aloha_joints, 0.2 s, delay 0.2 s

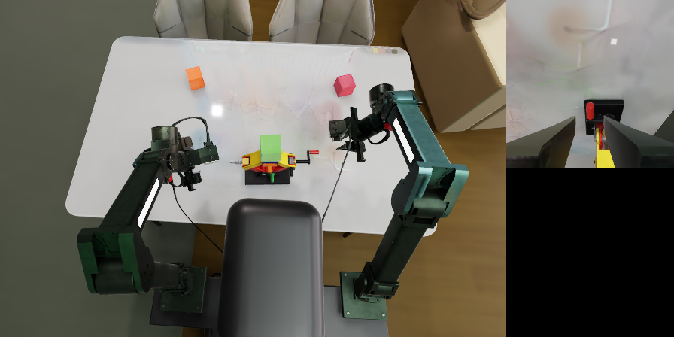R joints -2 125 104 -70 -24 -95, 420 -206 160, -1 42 -91, -100 -3 0, 30. L joints 5 91 56 -33 11 78, 352 248 152, 37 -18 -91, 91 27 32, 63. Camera 46 49 949, 34 2 -94, 3 -100 -1
[0.090, 1.588, 0.981, -0.571, 0.185, 1.364, 0.65, -0.031, 2.174, 1.815, -1.220, -0.412, -1.655, 0.30]

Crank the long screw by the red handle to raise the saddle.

[0.090, 1.588, 0.981, -0.571, 0.185, 1.364, 0.65, -0.026, 2.180, 1.828, -1.237, -0.413, -1.666, 0.30]
